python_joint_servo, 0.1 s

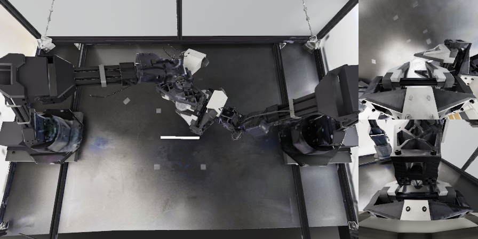R joints -3 15 49 31 -52 -14, 100 -10 115, 43 87 -25, 90 -44 0, 59. L joints 13 26 -10 -4 71 -49, 101 -10 114, -5 -6 -100, -45 -89 7, 49. Camera -158 -10 809, 28 2 -96, 1 -100 -1
right.servo_j([-0.054, 0.256, 0.855, 0.535, -0.915, -0.239])
right.gripper.move(0.059)
left.servo_j([0.231, 0.452, -0.169, -0.062, 1.245, -0.856])
left.gripper.move(0.049)

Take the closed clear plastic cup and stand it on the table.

right.servo_j([-0.018, 0.170, 0.920, 0.585, -0.903, -0.270])
right.gripper.move(0.060)
left.servo_j([0.255, 0.396, -0.083, -0.063, 1.212, -0.829])
left.gripper.move(0.046)
